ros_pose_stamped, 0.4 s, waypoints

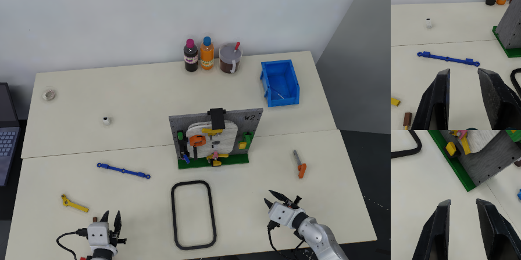R 268 -195 142, 73 48 -48, 68 -52 51, 25. L 251 262 168, 93 -9 -35, -9 -100 1, 27. Camera 79 22 1017, 44 -2 -90, -8 -100 -2
right_pose: {position: {x: 0.2675, y: -0.1954, z: 0.1423}, orientation: {x: 0.710, y: 0.488, z: 0.508, w: 0.009}}
right_gripper: {position: 0.0247}
left_pose: {position: {x: 0.2506, y: 0.2620, z: 0.1677}, orientation: {x: 0.820, y: -0.036, z: 0.570, w: 0.030}}
left_gripper: {position: 0.0265}

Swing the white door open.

right_pose: {position: {x: 0.2680, y: -0.1708, z: 0.1291}, orientation: {x: 0.633, y: 0.624, z: 0.458, w: 0.034}}
right_gripper: {position: 0.0246}
left_pose: {position: {x: 0.2493, y: 0.2790, z: 0.1786}, orientation: {x: 0.815, y: -0.029, z: 0.578, w: 0.025}}
left_gripper: {position: 0.0271}
